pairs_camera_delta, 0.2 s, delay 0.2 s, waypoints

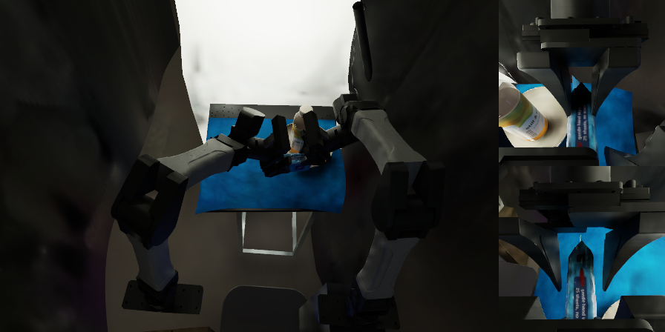R 154 -16 870, -75 34 56, -10 -90 41, 23. L 103 -12 872, 85 13 50, 10 91 -40, 58. Camera 852, 1 -55 -84

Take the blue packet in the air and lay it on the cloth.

R: position x=+1 y=+0 z=+0 rotation rx=+0.0 ry=+0.4 rz=+0.8 grip=-11 | L: rotation rx=-0.3 ry=-0.1 rz=-0.4 grip=-40
